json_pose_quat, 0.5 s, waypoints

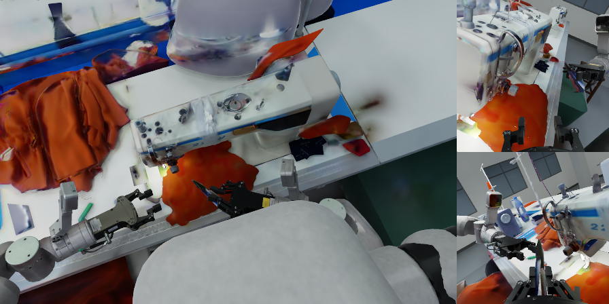R 247 1 172, 53 85 5, 79 -47 -40, 14. L 288 149 145, 20 -95 -24, -90 -28 34, 42. Camera 90 15 857, 33 -10 -94, -33 -94 -1
{"right": {"position": [0.247, 0.001, 0.172], "rotation": [0.473, -0.659, -0.203, -0.549], "gripper": 0.014}, "left": {"position": [0.288, 0.149, 0.145], "rotation": [0.468, 0.692, -0.377, 0.401], "gripper": 0.042}}

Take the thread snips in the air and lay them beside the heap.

{"right": {"position": [0.247, -0.005, 0.220], "rotation": [0.588, -0.540, -0.122, -0.590], "gripper": 0.000}, "left": {"position": [0.253, 0.094, 0.185], "rotation": [0.590, 0.613, -0.320, 0.417], "gripper": 0.043}}
